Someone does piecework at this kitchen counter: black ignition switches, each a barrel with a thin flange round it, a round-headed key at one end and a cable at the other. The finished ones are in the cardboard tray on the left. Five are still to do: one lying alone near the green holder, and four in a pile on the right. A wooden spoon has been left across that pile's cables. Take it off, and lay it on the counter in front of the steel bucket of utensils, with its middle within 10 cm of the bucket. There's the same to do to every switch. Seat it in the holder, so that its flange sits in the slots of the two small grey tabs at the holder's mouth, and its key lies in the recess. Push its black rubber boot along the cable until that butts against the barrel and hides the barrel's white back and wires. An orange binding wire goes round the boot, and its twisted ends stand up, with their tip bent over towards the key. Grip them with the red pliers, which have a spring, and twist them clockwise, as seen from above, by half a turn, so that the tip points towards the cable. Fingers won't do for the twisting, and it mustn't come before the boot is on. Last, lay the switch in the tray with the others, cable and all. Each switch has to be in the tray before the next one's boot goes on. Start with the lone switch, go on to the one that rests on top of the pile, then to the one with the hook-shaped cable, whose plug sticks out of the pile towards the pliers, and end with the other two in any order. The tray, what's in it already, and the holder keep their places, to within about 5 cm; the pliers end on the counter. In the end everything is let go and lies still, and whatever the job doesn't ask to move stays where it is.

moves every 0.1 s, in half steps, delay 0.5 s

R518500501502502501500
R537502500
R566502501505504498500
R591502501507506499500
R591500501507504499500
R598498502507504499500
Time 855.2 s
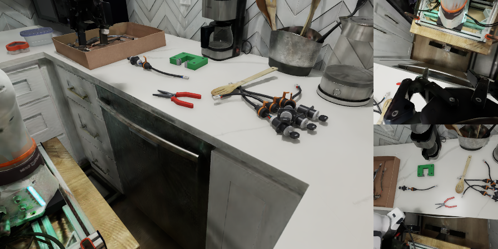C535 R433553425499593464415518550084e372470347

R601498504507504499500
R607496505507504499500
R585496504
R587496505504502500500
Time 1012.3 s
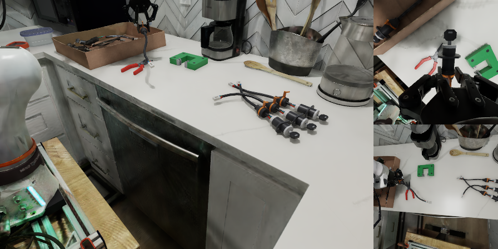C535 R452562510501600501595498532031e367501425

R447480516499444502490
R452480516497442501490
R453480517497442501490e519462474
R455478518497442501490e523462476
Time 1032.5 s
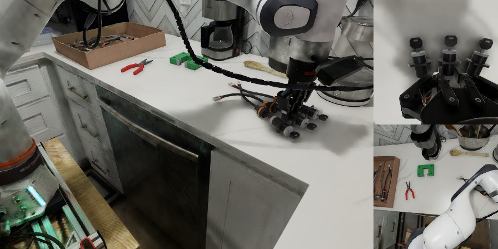C535 R572595396500600499417500444027e454505394

R497400501500502500490
R497360501499504502490
R483356509497520501490
R471368516496536500490
R457414524495548502490
R447452530495556502490
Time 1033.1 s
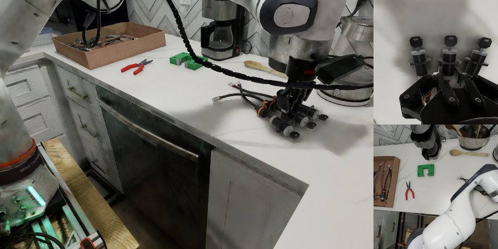C535 R571592397500600500418500443027e453503394

R440480528494560503490
R439490527494562503490
R442488525494562499490e443452503
R445484524495562497490e442450497
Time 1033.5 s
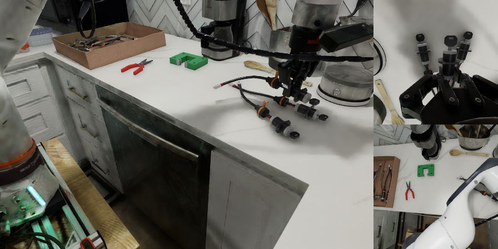C535 R568573399501600502412501453027e448497393

R444480526496562495490
R443478528498562496490
R444478526498562496490
R446478527498562496490
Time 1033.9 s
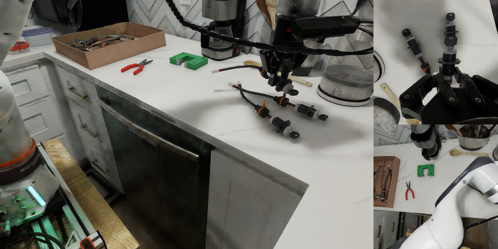C535 R559572406498600500402498480027e441492396

R449478526496564495490
R450478527496564495490
R450478527497564494490
R453476526497562494490
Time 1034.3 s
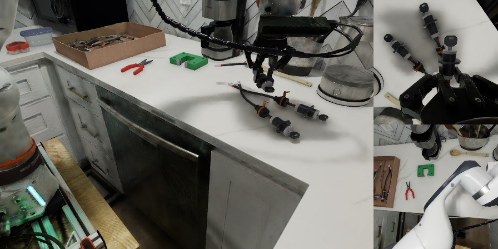C535 R550572411497600500400497509027e434486397

R453476526497562494490
R455474527497562494490
R455472527497562494490e458466456
R456472528497562494490e463466452
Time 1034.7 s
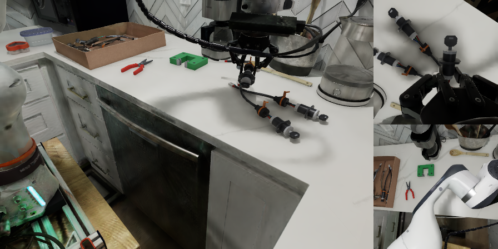C535 R541573417496600500408496538027e426481397

R460472530499564493490
R462470531499564493490
R465470533499564493490
R470470533499562493490
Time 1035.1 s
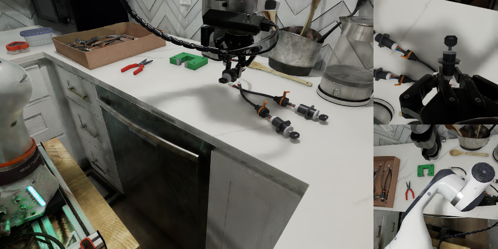C535 R531573423496600500422497563027e420477394

R477472533498562492490
R481472533498562492490
R486474533498564492490
R489474535498564492490
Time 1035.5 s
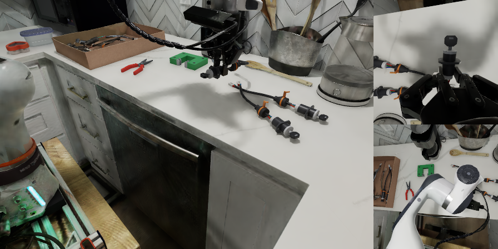C535 R523573428496600500444498583027e415474390

R495474536498564492490
R499474538496564491490
R503474539496564491490
R507474541496564491490
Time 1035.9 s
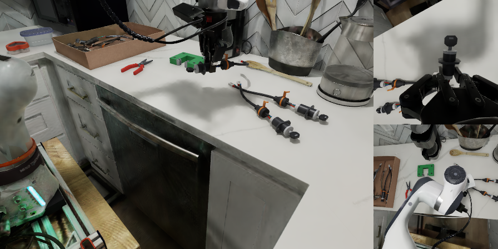C535 R515573435495600500470498596027e412472387

R509476542496564491490
R512476544496564491490
R514478545496564491490
R516478548496566491490
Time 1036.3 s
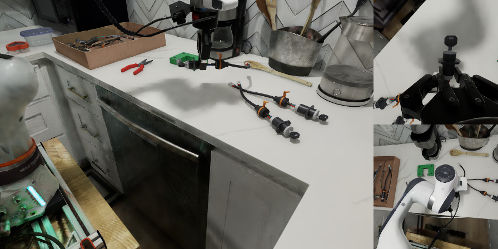C535 R510573441495600501500499600027e411472387

R517478551494566490490
R520478555494566490490e494518547
R519476556494566490490e495520550
R518476558495566493490
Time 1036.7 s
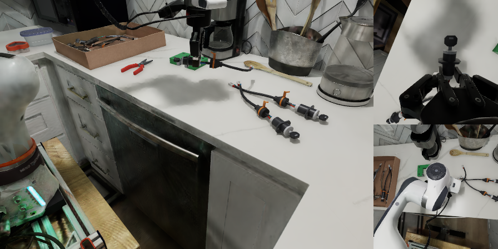C535 R506574448495600502528500596027e409472389

R515478559495566493490
R512478560494564494490
R508480559494564494490
R508480559494564494490
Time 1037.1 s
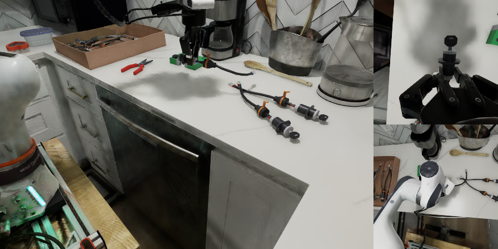C535 R504574454496600502555501583027e408473392

R508478559494564494490
R506478559493564496490
R506478559493564496490
R508478559493564496490
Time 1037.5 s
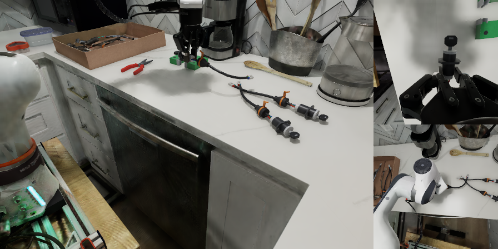C535 R502575461497600503577501564027e407474397

R508478559492564493490
R508478559492564493490e494532552
R506478559492564493490e493532549
R502478561494564494490
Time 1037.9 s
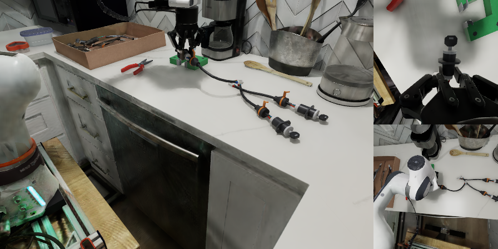C535 R498576469497600503592502538027e405477402

R501480563495564497490
R500482564495564497490
R500484564495564497490
R499484566496562495490
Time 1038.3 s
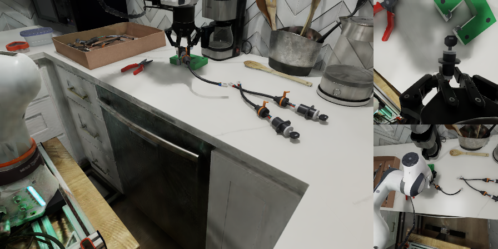C535 R496576475498600502600502509027e403480407

R499484566494562494490
R499484566494562494490
R501496563494558494490
R505508556496550495490
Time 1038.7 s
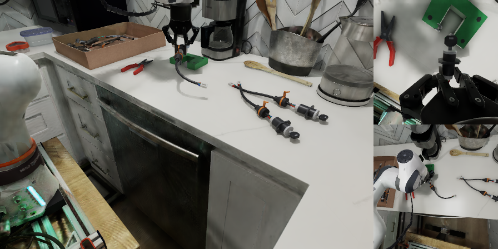C535 R493576482497600502598503479027e402482411

R507514548496542495490e482560564
R512506536496528495490e481556558
R516504529494518494490
R517504526492512493490
